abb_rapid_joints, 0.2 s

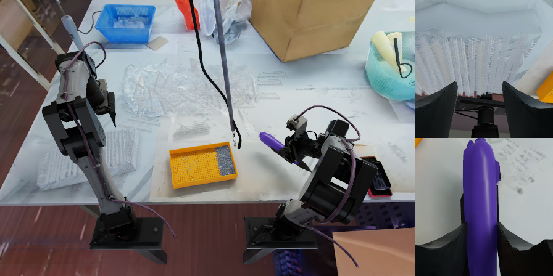R joints -32 81 40 -31 -52 -65, 274 -289 72, 58 57 -58, 68 -73 -3, 31. L joints 18 118 111 -84 0 2, 339 359 140, -2 -1 -100, 28 -96 0, 55. Camera -173 -2 838, 54 0 -84, 0 -100 0
T_ROB_R: MoveAbsJ [-32.2,81.0,40.3,-31.2,-52.0,-65.3], vmax, fine, tool0;
T_ROB_R: g_MoveTo 31.5;
T_ROB_L: MoveAbsJ [17.8,118.4,111.2,-83.9,0.2,1.7], vmax, fine, tool0;
T_ROB_L: g_MoveTo 54.8;

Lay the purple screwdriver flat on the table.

T_ROB_R: MoveAbsJ [-30.3,73.1,34.8,-31.3,-54.8,-65.4], vmax, fine, tool0;
T_ROB_R: g_MoveTo 0.0;
T_ROB_L: g_MoveTo 56.0;
